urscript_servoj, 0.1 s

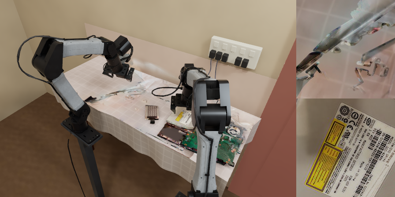R joints 40 114 91 -54 1 7, 332 -34 78, 18 14 -97, 55 -84 -2, 91. L joints -4 73 56 -50 -11 -21, 291 324 130, 39 16 -91, 35 -94 -2, 98. Camera -347 -379 783, 59 49 -64, 64 -77 0
servoj([0.7004, 1.9873, 1.5875, -0.9385, 0.0112, 0.1165]) # right
rq_move(19) # right
servoj([-0.0626, 1.2813, 0.9758, -0.8664, -0.1936, -0.3733]) # left
rq_move(1) # left

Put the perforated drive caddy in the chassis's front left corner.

servoj([0.7827, 2.0282, 1.6571, -0.9230, 0.0500, 0.1871]) # right
rq_move(16) # right
servoj([0.0357, 1.2676, 1.0304, -0.9151, -0.1056, -0.2192]) # left
